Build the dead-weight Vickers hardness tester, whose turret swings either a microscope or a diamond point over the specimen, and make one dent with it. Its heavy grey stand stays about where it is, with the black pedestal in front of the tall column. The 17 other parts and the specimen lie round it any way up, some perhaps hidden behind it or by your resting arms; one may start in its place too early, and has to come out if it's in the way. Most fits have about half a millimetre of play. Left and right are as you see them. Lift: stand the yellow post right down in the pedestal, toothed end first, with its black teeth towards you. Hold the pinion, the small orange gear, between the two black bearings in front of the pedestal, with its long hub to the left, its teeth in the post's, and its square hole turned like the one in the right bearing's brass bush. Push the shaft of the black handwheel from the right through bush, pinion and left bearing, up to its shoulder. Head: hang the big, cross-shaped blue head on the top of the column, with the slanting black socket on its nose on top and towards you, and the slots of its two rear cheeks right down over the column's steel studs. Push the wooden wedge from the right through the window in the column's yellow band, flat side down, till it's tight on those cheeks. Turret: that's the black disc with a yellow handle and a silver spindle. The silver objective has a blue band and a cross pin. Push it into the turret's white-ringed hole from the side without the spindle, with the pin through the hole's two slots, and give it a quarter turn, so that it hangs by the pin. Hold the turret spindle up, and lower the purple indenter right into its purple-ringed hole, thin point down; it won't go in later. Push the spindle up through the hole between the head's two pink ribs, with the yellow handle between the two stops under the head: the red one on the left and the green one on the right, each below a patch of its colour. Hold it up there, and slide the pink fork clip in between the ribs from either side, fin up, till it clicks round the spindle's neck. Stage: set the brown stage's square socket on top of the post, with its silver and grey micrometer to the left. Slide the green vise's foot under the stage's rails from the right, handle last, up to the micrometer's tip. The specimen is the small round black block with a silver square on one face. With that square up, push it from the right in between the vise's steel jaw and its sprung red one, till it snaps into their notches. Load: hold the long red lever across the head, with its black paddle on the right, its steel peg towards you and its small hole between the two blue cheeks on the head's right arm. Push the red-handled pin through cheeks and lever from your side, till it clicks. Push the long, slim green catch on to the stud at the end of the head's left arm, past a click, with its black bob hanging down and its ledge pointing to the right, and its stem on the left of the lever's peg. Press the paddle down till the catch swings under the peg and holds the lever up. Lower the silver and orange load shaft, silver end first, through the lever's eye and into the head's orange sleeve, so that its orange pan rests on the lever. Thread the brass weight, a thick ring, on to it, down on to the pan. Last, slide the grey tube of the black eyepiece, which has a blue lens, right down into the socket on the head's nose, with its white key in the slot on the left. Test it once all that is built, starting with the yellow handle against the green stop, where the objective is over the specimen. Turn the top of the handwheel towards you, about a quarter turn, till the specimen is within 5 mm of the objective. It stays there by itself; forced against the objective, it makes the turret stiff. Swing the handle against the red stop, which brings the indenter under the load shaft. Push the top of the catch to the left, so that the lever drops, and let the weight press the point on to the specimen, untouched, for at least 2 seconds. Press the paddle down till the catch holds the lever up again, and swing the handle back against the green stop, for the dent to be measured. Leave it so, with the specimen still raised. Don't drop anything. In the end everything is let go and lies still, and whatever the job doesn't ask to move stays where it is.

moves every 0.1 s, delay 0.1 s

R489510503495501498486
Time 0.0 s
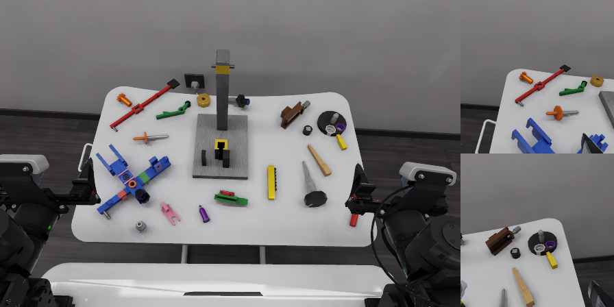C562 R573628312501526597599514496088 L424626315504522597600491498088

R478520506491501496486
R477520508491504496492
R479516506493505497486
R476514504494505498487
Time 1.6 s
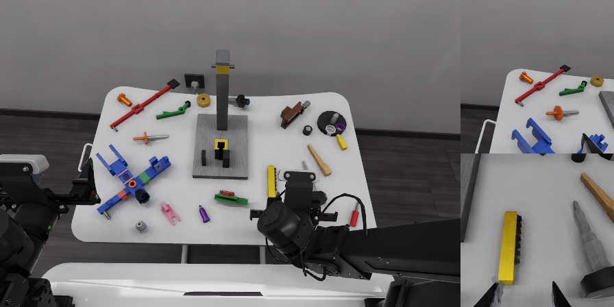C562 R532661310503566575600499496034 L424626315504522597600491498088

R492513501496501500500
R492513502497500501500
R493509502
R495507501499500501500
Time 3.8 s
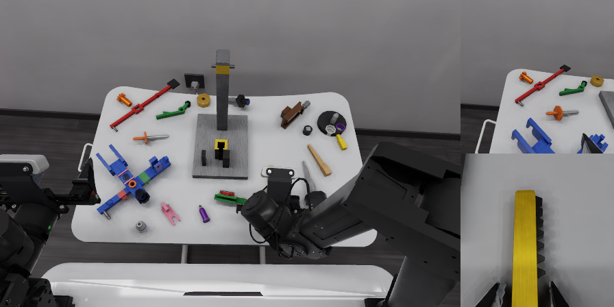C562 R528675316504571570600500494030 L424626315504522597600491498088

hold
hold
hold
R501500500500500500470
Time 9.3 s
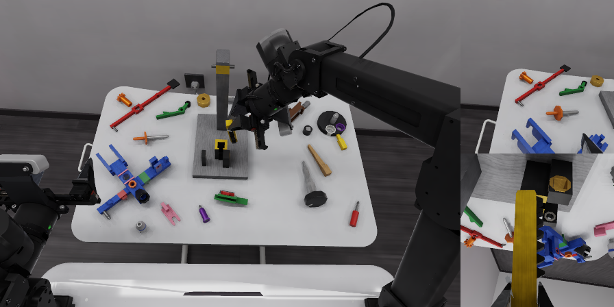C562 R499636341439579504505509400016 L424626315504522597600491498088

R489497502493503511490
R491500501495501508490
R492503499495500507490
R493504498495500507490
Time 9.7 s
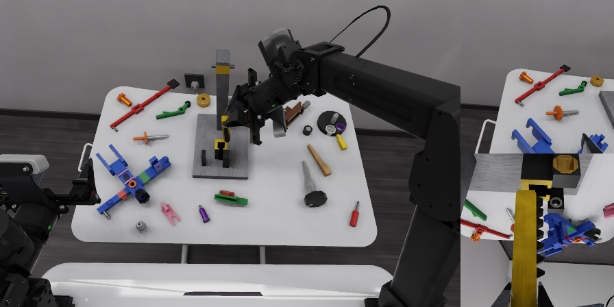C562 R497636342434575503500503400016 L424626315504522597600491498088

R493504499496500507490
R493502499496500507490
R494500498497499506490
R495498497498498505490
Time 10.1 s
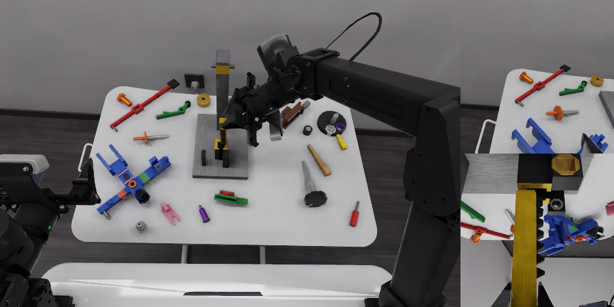C562 R496638343432573502498501400016 L424626315504522597600491498088

R496497496498498504490
R496497496498498504490
R496497496498498504490
R496497496498498504490
R497498497499499503490
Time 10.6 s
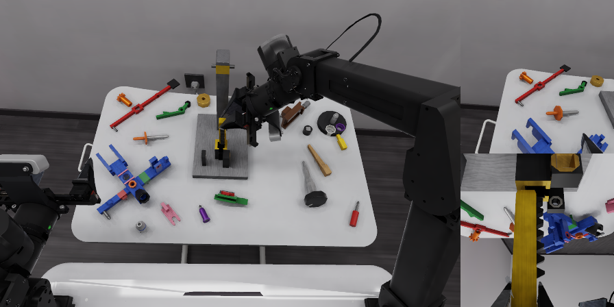C562 R495638342430572501499500400016 L424626315504522597600491498088

R498499498
hold
hold
hold
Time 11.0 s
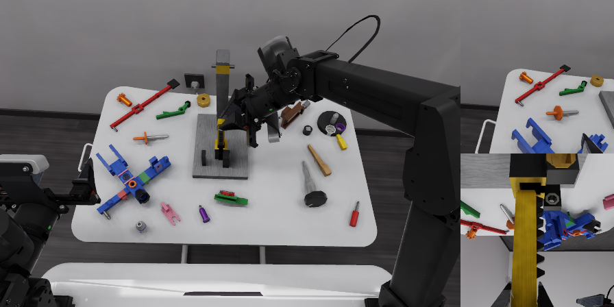C562 R495638342429571500499499400016 L424626315504522597600491498088

hold
R500500499500499500490
R500500497
R500501497
R501503498
R501502499
R500502500
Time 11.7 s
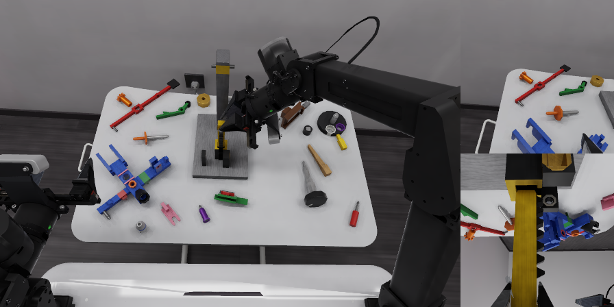C562 R495639341429571499499498400016 L424626315504522597600491498088

R500503500
R500505500
R500506500
R500507500
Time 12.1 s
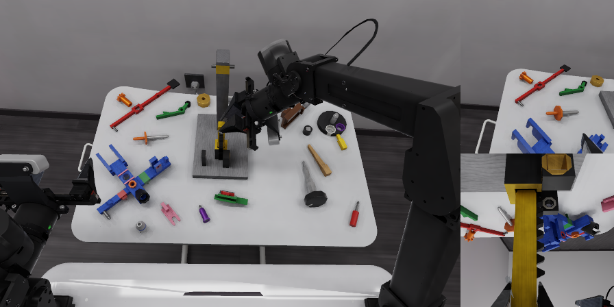C562 R495640341429570500499499400016 L424626315504522597600491498088

R500507500
R500506500
R500504500
R500503500
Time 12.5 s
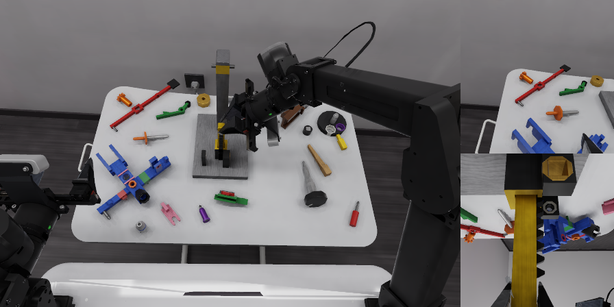C562 R495641341429570500499499400016 L424626315504522597600491498088

R500503500
R500503500
R500503500
hold
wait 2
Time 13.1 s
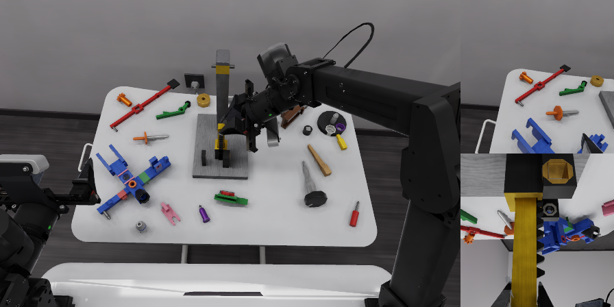C562 R495642341429570499500499400016 L424626315504522597600491498088

hold
R500502500
R500503500500499499490
R500509500
R501514500
R501517500
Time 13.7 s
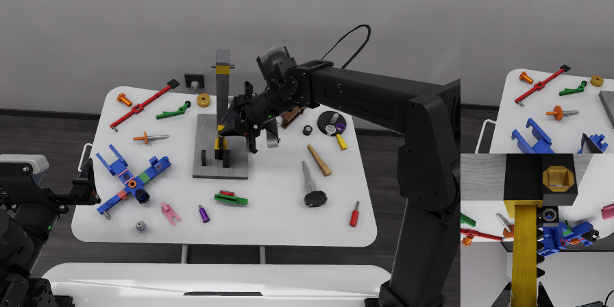C562 R495644341429570499501499400016 L424626315504522597600491498088

R501519500
R501523501
R502526501500500496490
R502525500501501495490
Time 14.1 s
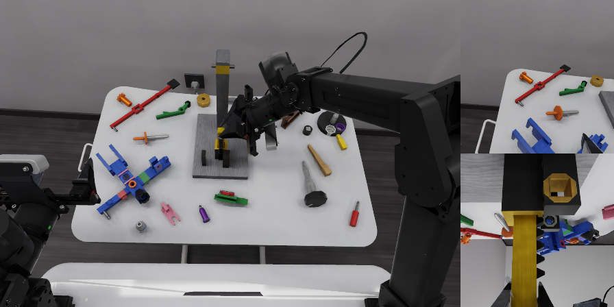C562 R495646341425566498501498400016 L424626315504522597600491498088

R503525500501501493490
R503528501502501492490
R503530500501501491490
R504533501502501490490
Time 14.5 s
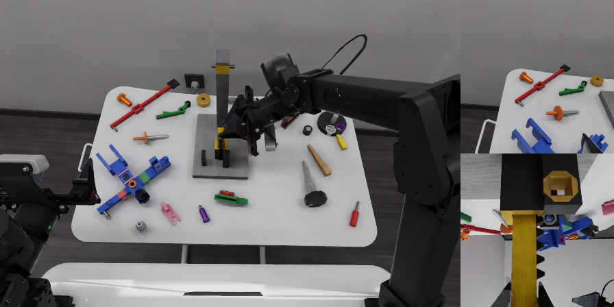C562 R494646341423564497502497400016 L424626315504522597600491498088

R504536501502502489490
R504537501503502488490
R505536501503502487490
R505536501503502486490
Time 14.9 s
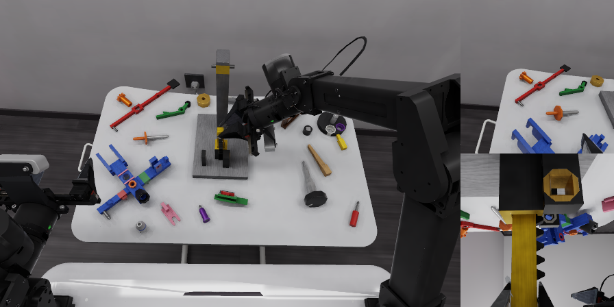C562 R494646341421561496503497400016 L424626315504522597600491498088

R505536501503502486490
R505536501503502486490
R505535501503502486490
R505535501503502486490
R505535501503502486490
R506536500503502486490
R506536500503502486490
R505536500503502486490
R505536500503502485490
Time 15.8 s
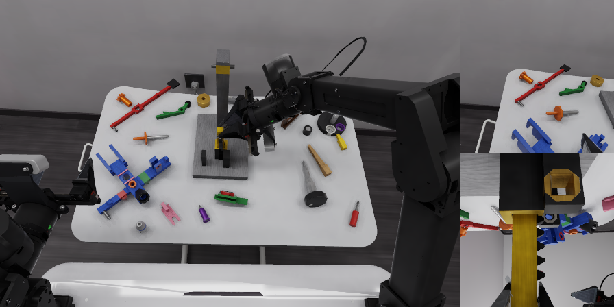C562 R494646341421561496503497400016 L424626315504522597600491498088

R506536501503502485490
R506536500503502485490
R500500500500500500490
hold
R499499499
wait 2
R502501499501501500490
R503501499503501501490
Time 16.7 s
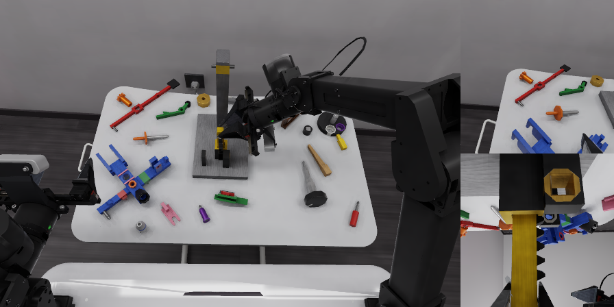C562 R494646341421561496503497400016 L424626315504522597600491498088

R503502499
R503504499500501499490
R503505499
R503506499
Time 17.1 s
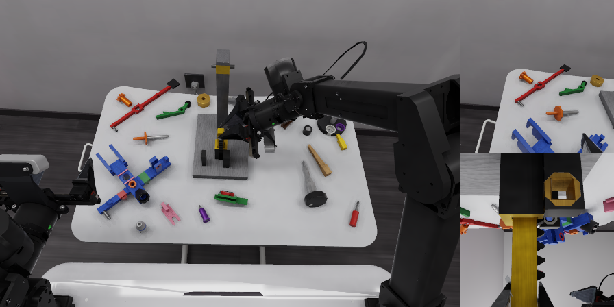C562 R494646341420560497503499400016 L424626315504522597600491498088

R503508499
R503511500
R502512500
R502511500
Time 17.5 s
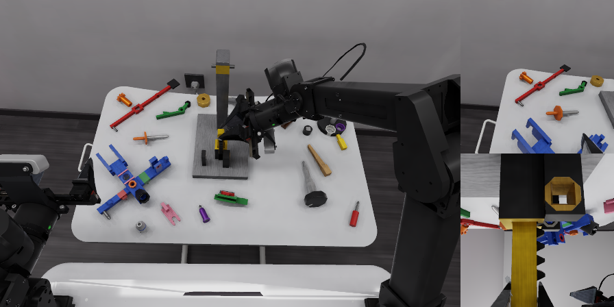C562 R494647341419559497503499400016 L424626315504522597600491498088

R502510500
R502510500
R502510500500501497490
R502510500500501497490
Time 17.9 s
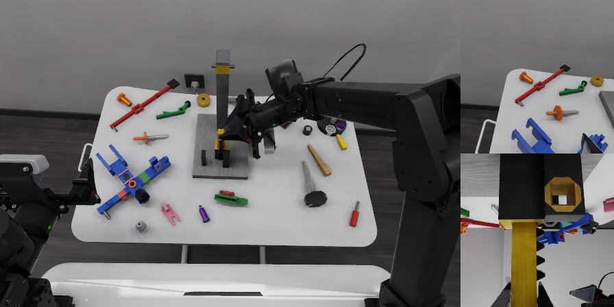C562 R494647341419558497503498400016 L424626315504522597600491498088

R501509500
R501509500500501497490
R502509500500501497490
R502509500500501497490
R501509500500501497490
R501509500500501497490
R502509500500501497490
R501509500500501497490
R501509500500501497490
R501509500500501497490
R501506500
R501504500
R501502500500501498490
R501501500
R501499500499501499490
R501498500
R501499501
R502502502
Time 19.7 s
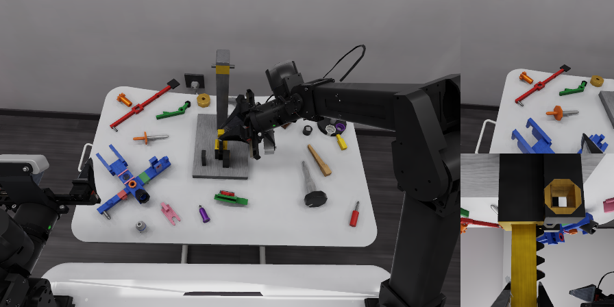C562 R494647341419558497503499400016 L424626315504522597600491498088

R502502501
R503502499
R502502499
R501502498
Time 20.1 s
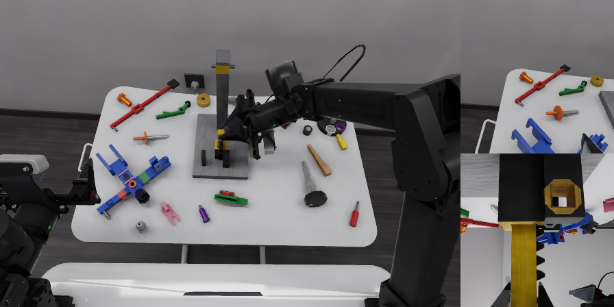C562 R494647341418558497503499400016 L424626315504522597600491498088

R500502499
R499503500
R500503501
R500502502
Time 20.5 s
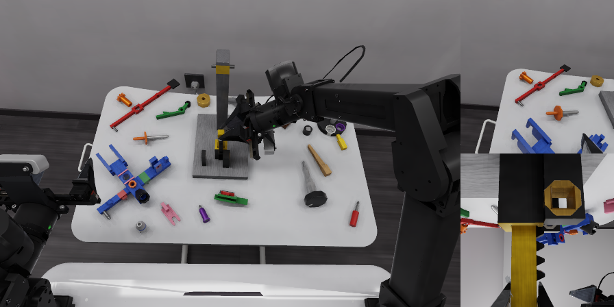C562 R494648341418558497503499400016 L424626315504522597600491498088

R501502502
R502503501
R502506501
R502509500
R501511500
